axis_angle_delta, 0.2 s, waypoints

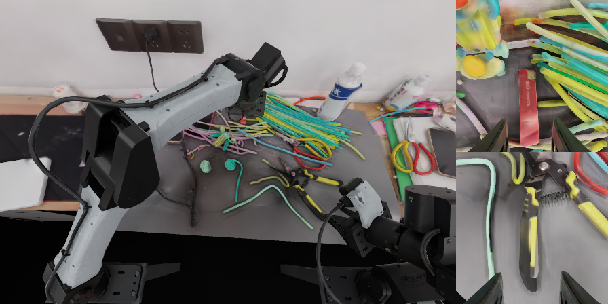R 152 -241 72, 49 36 -79, 60 -80 0, 42. L 456 -36 75, 48 -5 -88, -11 -99 -1, 33. Camera 59 4 557, 46 1 -89, 2 -100 -1

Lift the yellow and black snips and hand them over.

right position: 0.0 0.0 0.0; gripper: 4.2
left position: -0.1 0.1 -0.3; rotation: 0.58 0.44 0.69 0.2; gripper: 3.4
